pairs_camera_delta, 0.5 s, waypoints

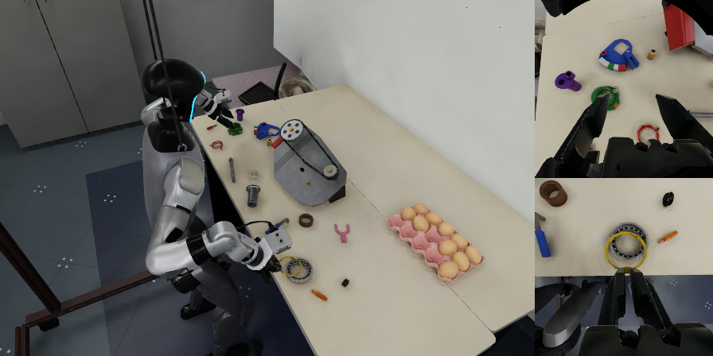R 28 227 944, 55 42 73, 42 62 -67, 7. L -134 -214 1394, 71 45 54, 15 66 -74, 66. Camera 863, 0 -74 -67

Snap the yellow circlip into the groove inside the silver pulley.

R: position x=+3 y=+3 z=+2 rotation rx=+0.5 ry=+0.4 rz=+0.2 grip=-7 | L: position x=+0 y=+0 z=+0 grip=-1
